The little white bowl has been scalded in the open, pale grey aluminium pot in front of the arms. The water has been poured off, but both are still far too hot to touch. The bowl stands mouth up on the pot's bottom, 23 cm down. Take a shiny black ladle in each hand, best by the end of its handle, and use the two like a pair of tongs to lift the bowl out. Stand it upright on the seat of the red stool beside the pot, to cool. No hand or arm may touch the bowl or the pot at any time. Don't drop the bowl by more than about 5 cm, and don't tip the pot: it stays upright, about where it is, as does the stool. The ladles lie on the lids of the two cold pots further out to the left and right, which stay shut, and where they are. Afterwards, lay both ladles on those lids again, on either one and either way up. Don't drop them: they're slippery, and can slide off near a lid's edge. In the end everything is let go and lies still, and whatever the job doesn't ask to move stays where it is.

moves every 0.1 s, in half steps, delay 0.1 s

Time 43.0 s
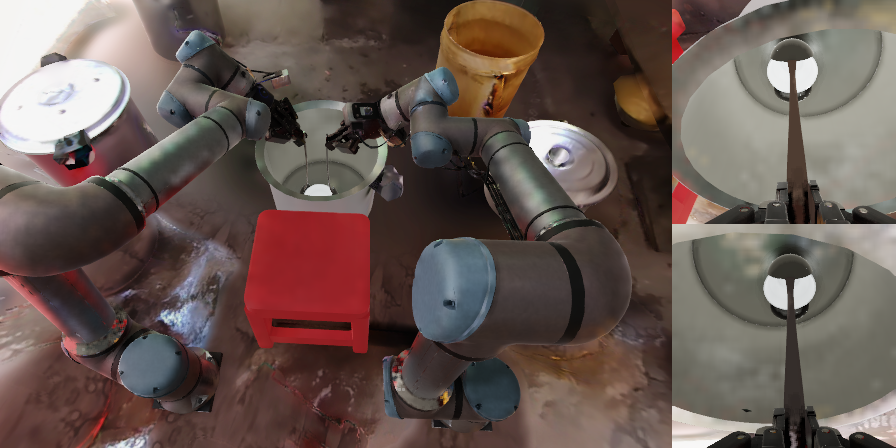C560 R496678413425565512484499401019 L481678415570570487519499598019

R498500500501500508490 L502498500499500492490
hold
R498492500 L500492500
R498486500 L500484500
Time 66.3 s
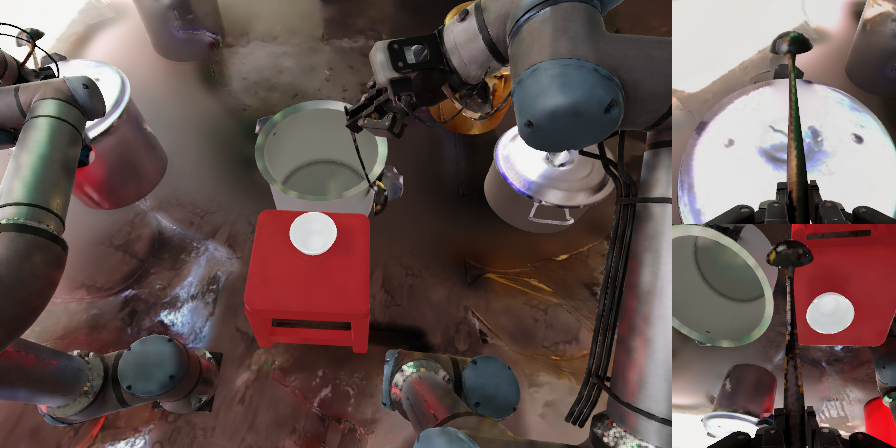C560 R512608363441578519491517402019 L328651426472577557588497548019

R607620652526488456490
R622630658528488449490
R638640667528486446490
R614614633522490456490
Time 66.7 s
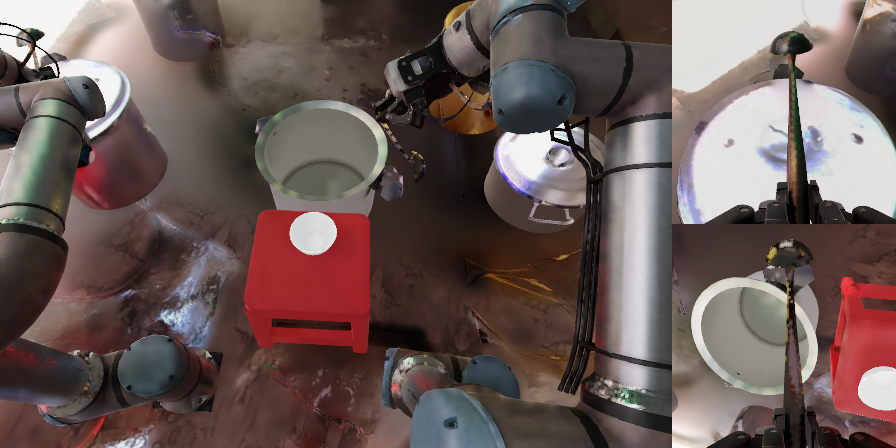C560 R526624383457586526501530405019 L328651426472577557588497548019

R637630647524488448490
R655642654523486440490
R629614624518488450490
R650628632519488442490
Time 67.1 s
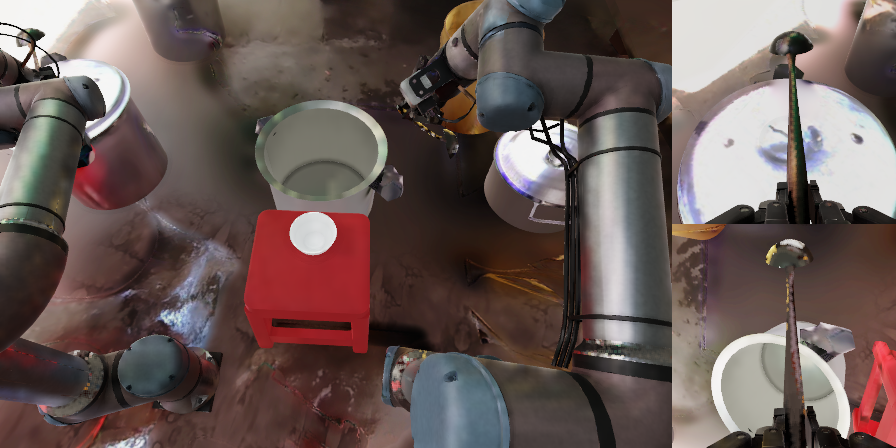C560 R543639401475591533514537408019 L328651426472577557588497548019

R668636634519488436490
R637610605514490447490
R658622607513490441490
R671626602513490435490
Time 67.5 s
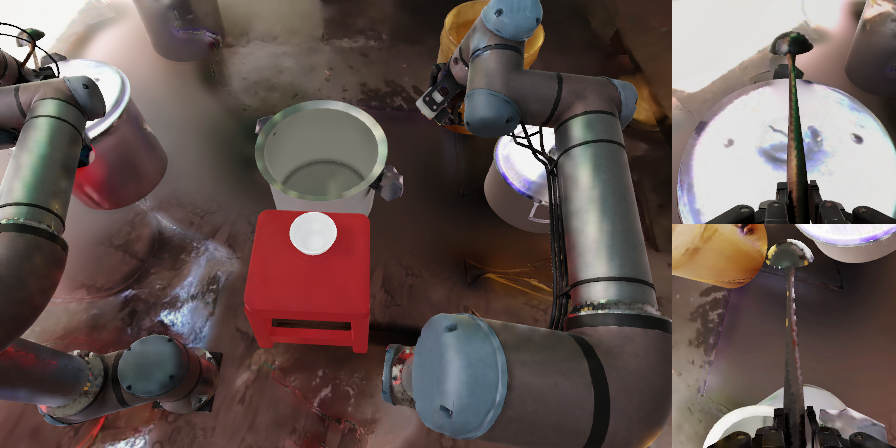C560 R560653415496592539527538412019 L328651426472577557588497548019

R693636600510490427490
R655608575507494439490
R662606563505494437490
R663602549503496436490
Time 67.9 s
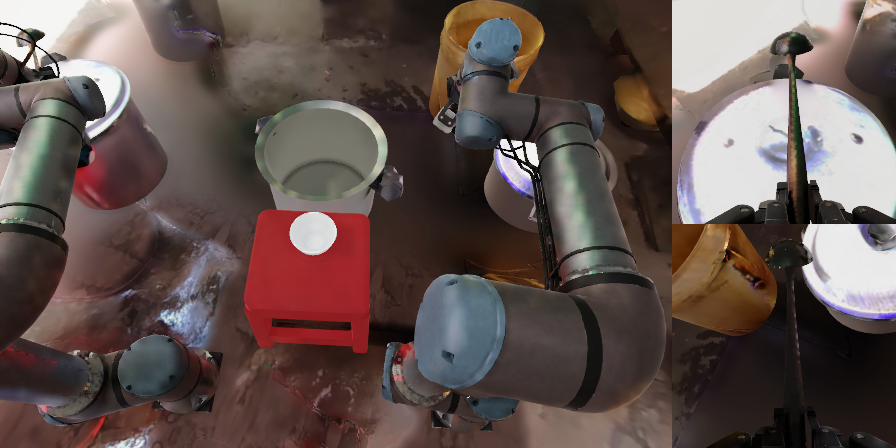C560 R578666425517589542539534414019 L328651426472577557588497548019

R672604538500498432490
R677602523498500428490
R671594506496502430490
R658584491492504432490
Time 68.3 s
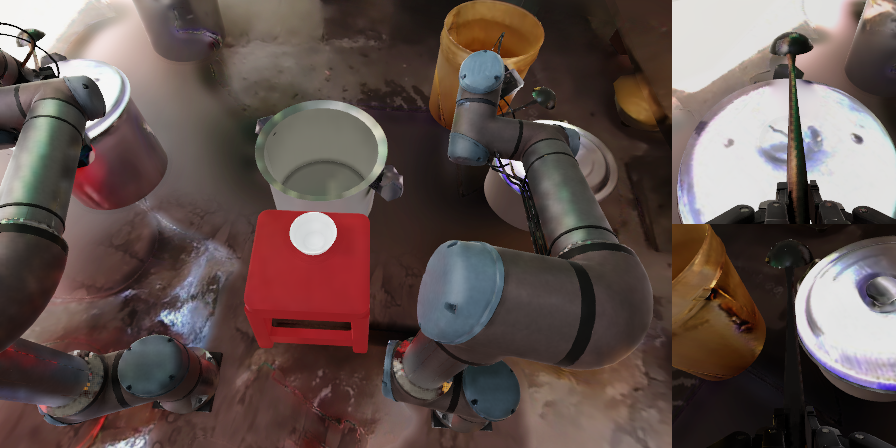C560 R601679429543579543548520415019 L328651426472577557588497548019

R640572476491506439490
R624560468489508445490
R603550463490508453490
R585540463491508461490
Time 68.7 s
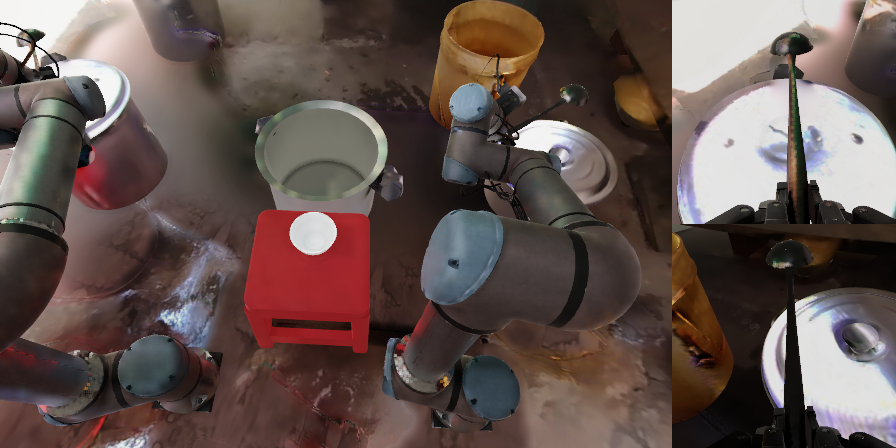C560 R617687426562568539549505413019 L328651426472577557588497548019

R565532464492508471490
R548522472494506478490
R530514479497504486490
R517510489497502492490
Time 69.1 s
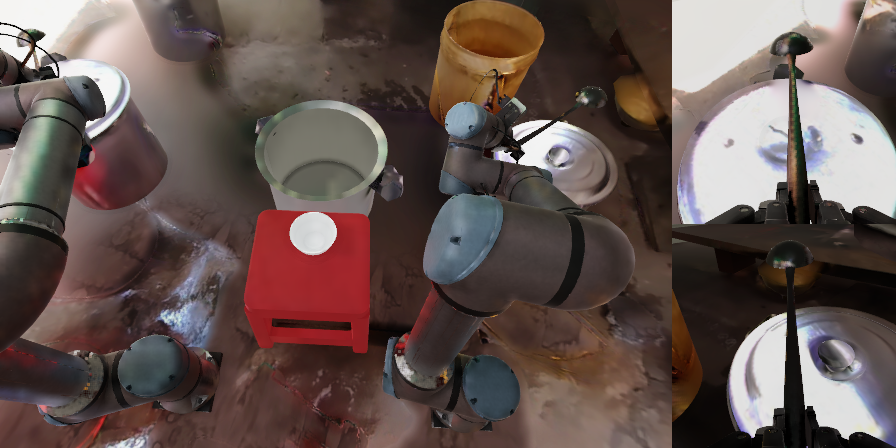C560 R623689423570562536547498412019 L328651426472577557588497548018

R509506493
R506504496
R504504498
R502504498
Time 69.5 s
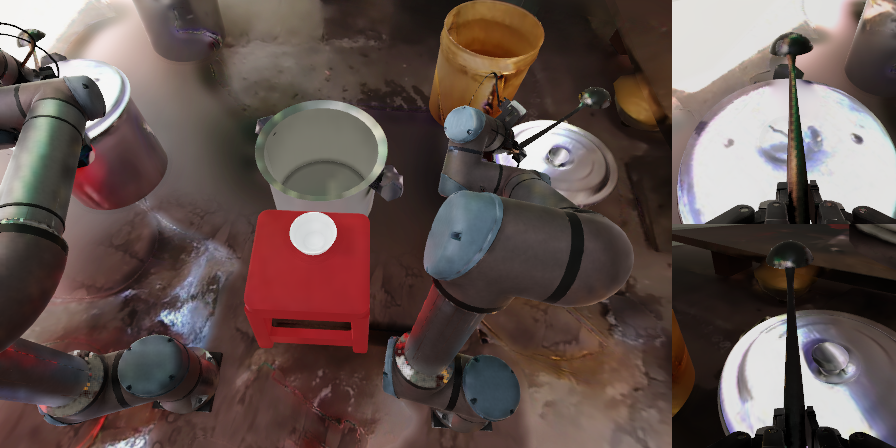C560 R624690423571561535547497412019 L328651426472577557588497548019

hold
hold
hold
hold
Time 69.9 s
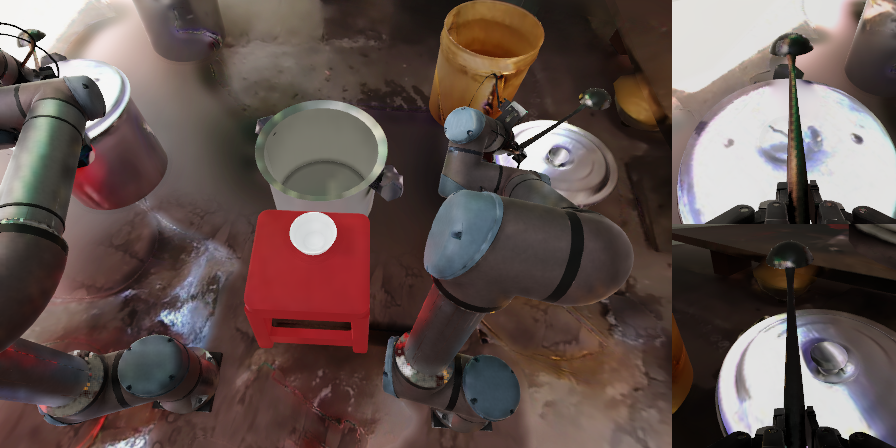C560 R624690422571561535547496412019 L328651426472577557588497548018

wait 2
R500510500497500506490 L500506500500514500490
R500522500493500515490 L502512500500526500490
R498526500488500521490 L502518500500538500490
R498524500486500525490 L502526500500544500490
R498520500486500529490 L502530500500548500490
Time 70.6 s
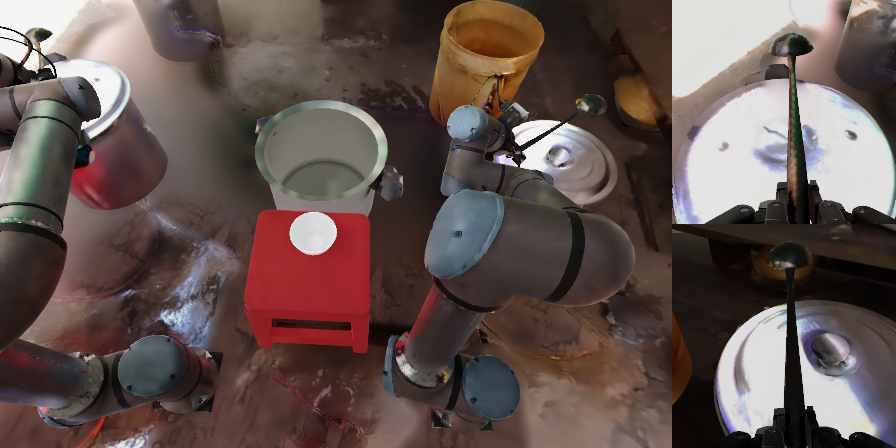C560 R624693422567567533547496412019 L328652426478577559592497538018

R498518498484500529490 L502530500500550500490
R498514498488500527490 L502534500500542500490
R498510498490500521490 L502536500500534500490
R498508500491500517490 L500534500500526500490
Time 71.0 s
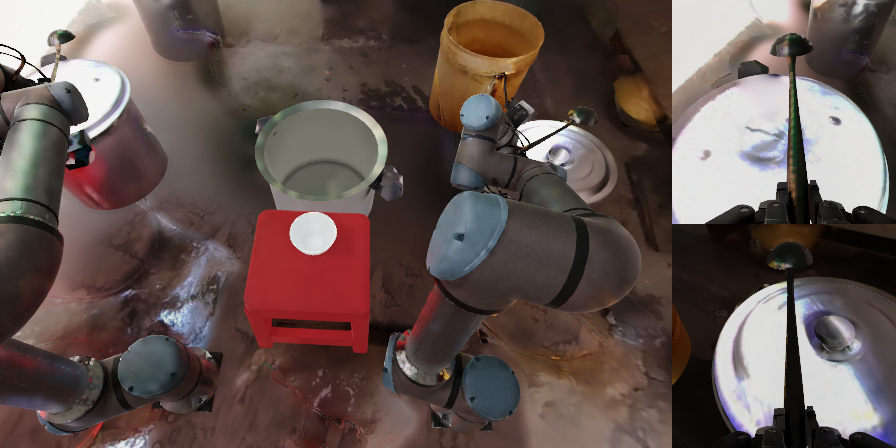C560 R623696422558576528548496412019 L329655426490577563598497520018

R498506500493500513490 L500534500500520500490
R498504502497500508490 L500534500500512500490
R498502502 L500532500500508500490
R500502502 L500530498
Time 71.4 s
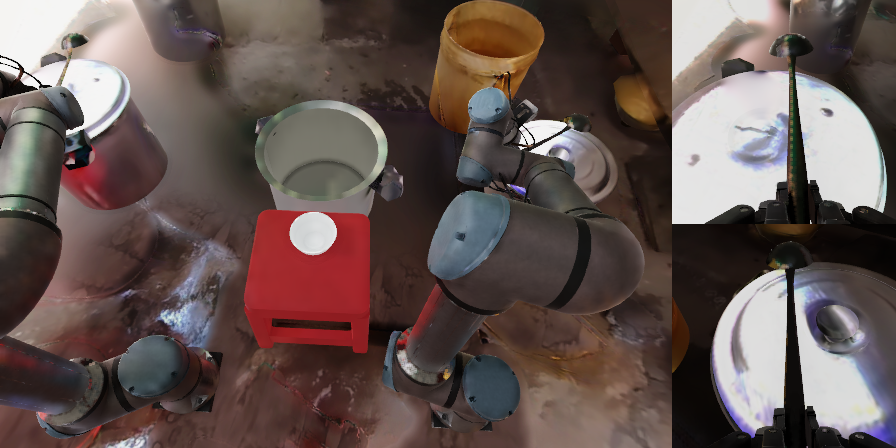C560 R623697422554580526548496412019 L329659426494577563599497512018

L500528498
R500502502 L500526498
L500524498
L500522500
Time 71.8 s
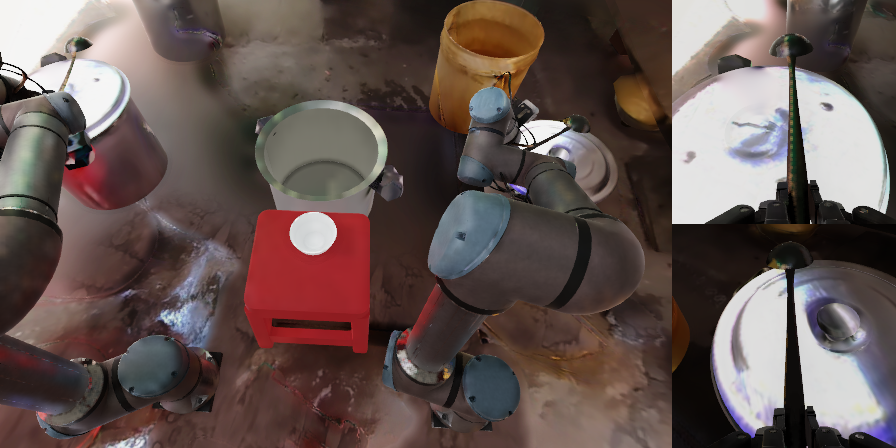C560 R623698422554580526548496412019 L329661426495577564599497512018

R500504500 L500520500
L500520500
L500518500
L500516500
